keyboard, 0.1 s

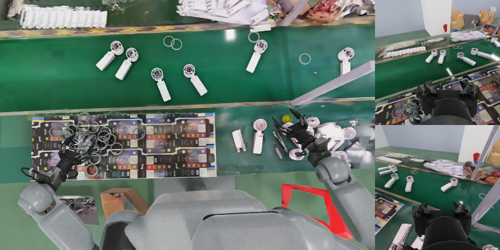R 391 1038 177, -33 59 74, 91 -2 42, 82. L -424 1024 74, 26 59 77, 95 1 -32, 89. Camera 1237, 0 99 13, 100 0 0

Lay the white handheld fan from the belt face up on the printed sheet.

R> a12 f5 w7 k1 x20
